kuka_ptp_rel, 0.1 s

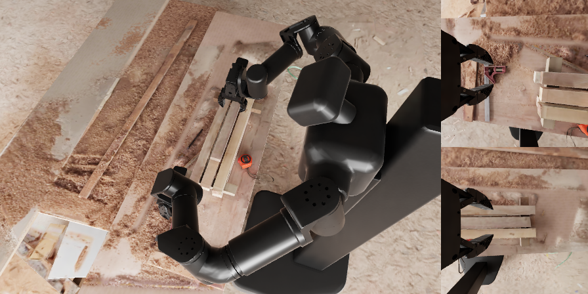R joints -36 -63 66 -123 -144 -60 -80, 356 -330 179, 5 -16 -99, -100 1 -5, 72. L joints -72 41 -101 -100 21 61 -42, 420 200 119, 0 0 -100, -100 -8 0, 58. Camera 145 522 1329, 15 -48 -86, -95 -30 0

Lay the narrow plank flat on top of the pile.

R: PTP_REL {A1 0.08, A2 0.23, A3 0.07, A4 0.13, A5 0.08, A6 -0.01, A7 -0.05}
R: GRIP(72.1)
L: GRIP(58.0)
